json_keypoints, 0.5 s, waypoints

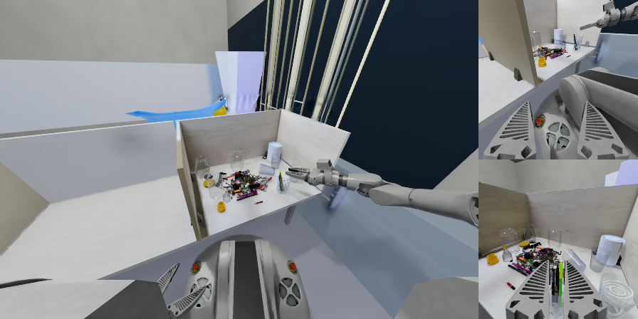R 497 -269 175, 64 71 -29, 75 -66 3, 32. L 51 202 51, 74 -42 -53, -50 -87 0, 119. Base. Camera -121 28 657, 84 0 -54, 0 -100 0
{"right": {"points": [420.3, -353.8, 210.3, 477.4, -251.2, 174.3, 516.6, -285.9, 175.8]}, "left": {"points": [-37.6, 252.4, 114.4, 16.7, 141.7, 51.0, 85.5, 262.2, 51.4]}, "base": [0.0, 0.0, 0.000]}

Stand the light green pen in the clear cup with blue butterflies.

{"right": {"points": [382.7, -383.4, 230.8, 434.4, -275.9, 193.3, 486.3, -322.9, 195.6]}, "left": {"points": [-37.4, 252.3, 114.6, 16.9, 141.6, 51.3, 85.5, 262.1, 51.5]}, "base": [-0.1, -0.3, 0.000]}
